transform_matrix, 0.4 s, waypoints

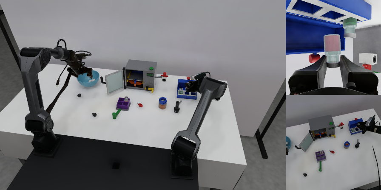R 562 -325 101, 71 62 -33, -66 75 1, 22. L 461 307 155, 46 -3 -89, -1 100 -4, 86. Camera -498 -229 888, 75 13 -65, 18 -98 0
right matrix: -0.256 -0.657 0.709 0.562 -0.215 0.754 0.621 -0.325 -0.943 0.007 -0.334 0.101; gripper: 0.022
left matrix: -0.886 -0.015 0.463 0.461 -0.032 0.999 -0.029 0.307 -0.462 -0.040 -0.886 0.155; gripper: 0.086

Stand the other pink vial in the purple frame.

right matrix: -0.178 -0.853 0.491 0.513 -0.290 0.522 0.802 -0.186 -0.940 0.000 -0.341 0.186; gripper: 0.015
left matrix: -0.887 -0.015 0.462 0.461 -0.032 0.999 -0.029 0.307 -0.461 -0.041 -0.886 0.155
